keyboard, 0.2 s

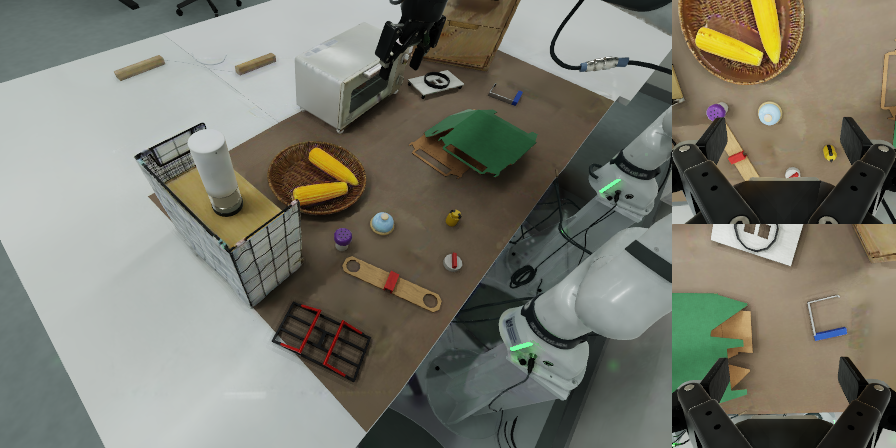R 612 342 1123, -2 100 -1, 73 3 69, 88. L 152 354 633, -11 99 2, 79 7 62, 88. Camera 716, 5 82 57, 100 -6 0

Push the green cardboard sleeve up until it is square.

L> d22 f10 w4 k1 e8
